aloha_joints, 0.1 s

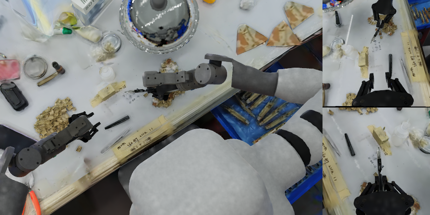R joints 4 50 -42 -115 19 35 19, 340 -81 55, 38 57 -72, 88 -46 10, 9. L joints -46 72 78 -108 -32 3 -37, 344 126 107, 14 -74 -66, -98 -3 -17, 29. Camera 107 29 1121, 15 -10 -98, -55 -83 0
[-0.805, 1.249, 1.353, -1.892, -0.554, 0.057, -0.651, 0.40, 0.075, 0.880, -0.736, -2.013, 0.327, 0.616, 0.328, 0.13]

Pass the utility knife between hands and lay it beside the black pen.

[-0.805, 1.249, 1.353, -1.892, -0.554, 0.057, -0.651, 0.41, 0.212, 0.819, -0.831, -1.967, 0.238, 0.635, 0.451, 0.00]
